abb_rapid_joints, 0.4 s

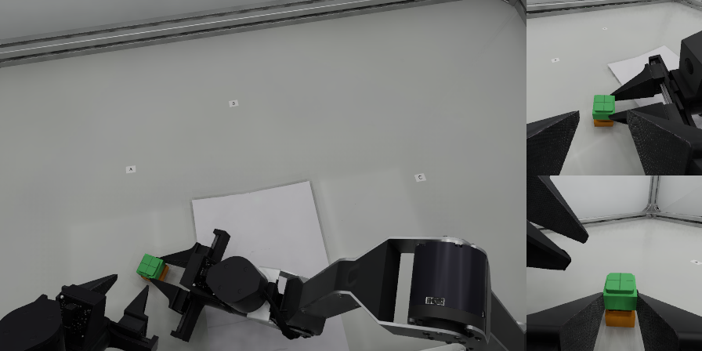R joints 65 127 47 59 6 2, 226 159 42, 47 81 -36, 87 -50 0, 32. L joints -22 25 8 -22 6 5, 197 196 95, 68 -39 -62, -49 -87 1, 51. Camera 36 32 722, 43 -8 -90, -19 -98 0
T_ROB_R: MoveAbsJ [64.8,127.1,47.2,59.2,5.7,2.0], vmax, fine, tool0;
T_ROB_R: g_MoveTo 31.7;
T_ROB_L: MoveAbsJ [-22.2,25.0,8.4,-21.6,5.9,4.7], vmax, fine, tool0;
T_ROB_L: g_MoveTo 50.9;

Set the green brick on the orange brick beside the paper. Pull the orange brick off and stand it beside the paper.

T_ROB_R: MoveAbsJ [64.9,128.6,47.3,60.6,5.7,2.2], vmax, fine, tool0;
T_ROB_R: g_MoveTo 0.0;
T_ROB_L: g_MoveTo 51.9;
